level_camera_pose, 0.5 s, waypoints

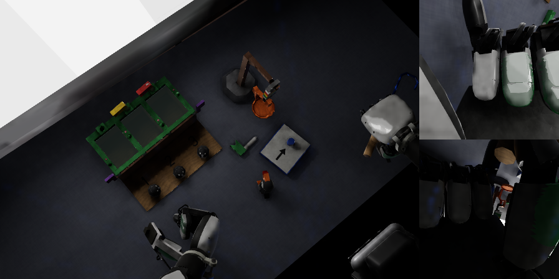R 385 1128 265, -22 97 -12, 38 -3 -93, 20, tips 30 95 69, 32 49 73, 19 75 5, 35 73 -7, 50 72 -24. L -90 1167 69, -51 86 7, 72 38 58, 40, tips 38 -111 67, 38 -46 70, 19 -76 8, 34 -74 -5, 46 -74 -24. Camera 1218, 0 97 22, 100 0 0
R596782316478597488538497407020t500500500i500500500m500500500r500500500l500500500 L477792267449586507572538558040t500500500i500500500m500500500r500500500l500500500

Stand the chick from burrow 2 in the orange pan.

R596782316478597488538497407000 L485785291443579521556519580046
